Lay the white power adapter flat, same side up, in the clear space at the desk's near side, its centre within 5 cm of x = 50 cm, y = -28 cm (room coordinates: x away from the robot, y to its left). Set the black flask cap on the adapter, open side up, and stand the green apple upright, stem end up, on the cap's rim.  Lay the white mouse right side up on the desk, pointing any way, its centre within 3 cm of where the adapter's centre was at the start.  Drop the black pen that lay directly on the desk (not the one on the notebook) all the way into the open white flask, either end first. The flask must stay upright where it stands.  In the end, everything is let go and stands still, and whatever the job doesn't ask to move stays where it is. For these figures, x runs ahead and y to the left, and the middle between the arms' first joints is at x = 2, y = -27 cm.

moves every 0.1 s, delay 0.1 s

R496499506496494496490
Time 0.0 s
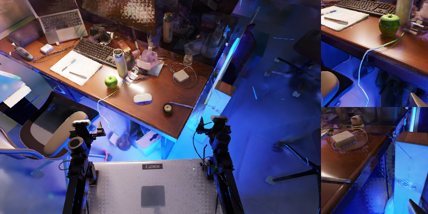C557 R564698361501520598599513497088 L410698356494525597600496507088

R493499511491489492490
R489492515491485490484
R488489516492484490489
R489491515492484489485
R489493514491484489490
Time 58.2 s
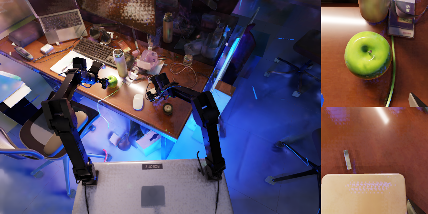C557 R493717417467578553584500554087 L415695422528579554590498456086

R502504497
R502504497
R502504497
R502504497
R502504497
R502503497
R502504497
R502504497
R502503497
R502503497
R502503497
R502504497
R502504497
R502503498
R502502498
R502503498
R502502498
R502502498
R502502498
R502502498
R502502498
R502502498
R501502499
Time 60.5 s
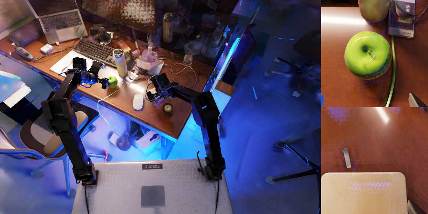C557 R493717417467579552584500554087 L415695422528579554590498456086

hold
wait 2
R504486493
R508472486
R498466478501506500496
R486471473501511500500
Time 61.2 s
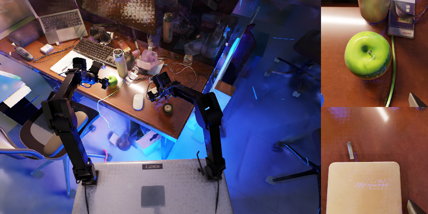C557 R495711413468579552585500553087 L415695422528579554590498456086

R475483471500514500492
R474489476500517500494
R481492484501515500500
R480493485501516500495
R478495482501517500495
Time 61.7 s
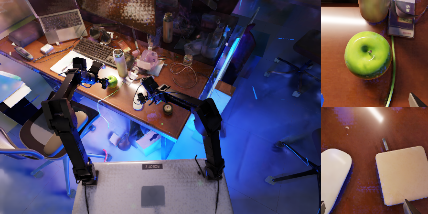C557 R483703401478578559593499536078 L415695422528579554590498456086

R479496482501515500500
R482496484501514500500
R485496487501514499500
R485496487501513499500
R489497488500511499500
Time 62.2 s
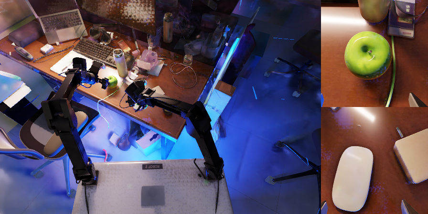C557 R472700393490577563599500516075 L415695422528579554590498456086

R497499494501507499500
R498502499501506499500
R495504501501506499500
R494506500501506498500
R495505499501505498500
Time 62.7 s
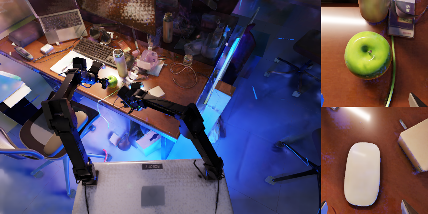C557 R468701391496577563600500506075 L415695422528579554590498456086

R496504500501505499500
R496503501501505499500
R496504501502505499500
R498503500502504498500
R500501500501502498500
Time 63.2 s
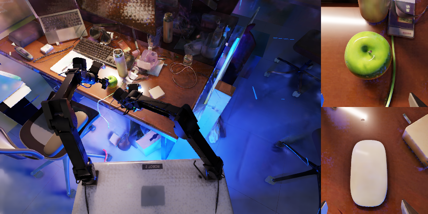C557 R465703390500577563600500500075 L415695422528579554590498456086

R502499500
R502499501
R502499501
R502500501
R502500501
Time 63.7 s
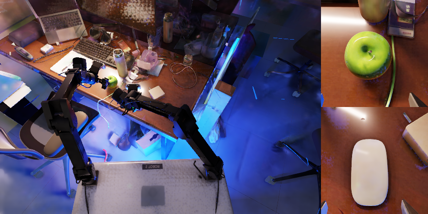C557 R465703390501577563600499499075 L415695422528579554590498456086

R502500501
R502500501
R502500501
R502500501
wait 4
R501512509502500500500
R501523516503500500500
